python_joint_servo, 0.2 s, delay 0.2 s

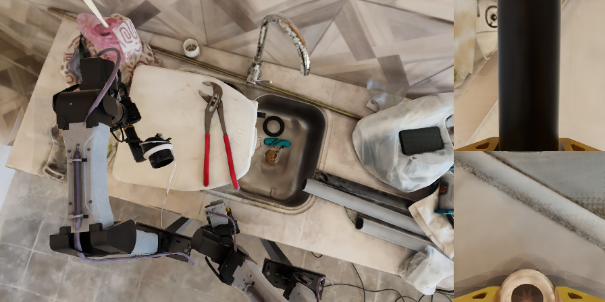R joints 75 95 39 -9 26 38, 151 65 15, 51 26 -82, 51 -86 4, 26. L joints 20 107 109 -80 -10 -19, 356 392 211, 13 24 -96, 65 -75 -10, 27. Camera 258 67 858, 12 3 -99, 26 -97 0
right.servo_j([1.309, 1.657, 0.676, -0.159, 0.449, 0.661])
right.gripper.move(0.026)
left.servo_j([0.354, 1.867, 1.895, -1.395, -0.179, -0.325])
left.gripper.move(0.027)

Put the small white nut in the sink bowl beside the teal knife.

right.servo_j([1.149, 1.375, 0.646, -0.408, 0.393, 0.660])
right.gripper.move(0.019)
left.gripper.move(0.000)
